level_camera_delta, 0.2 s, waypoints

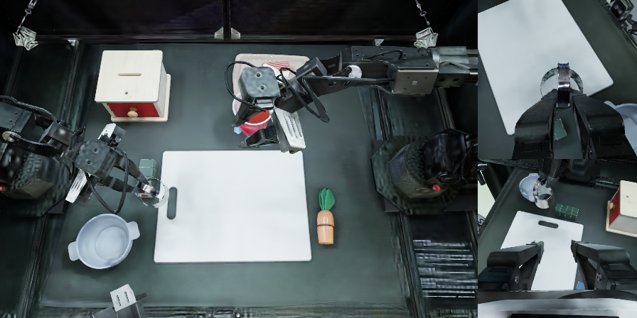R 9 517 246, -71 68 -16, -24 -2 97, 35. L -185 594 170, 68 69 -23, -37 5 -93, 8. Camera 766, 1 93 36, 100 -1 0

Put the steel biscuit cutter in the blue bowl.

R503504503499502499502 L448525469497529504492
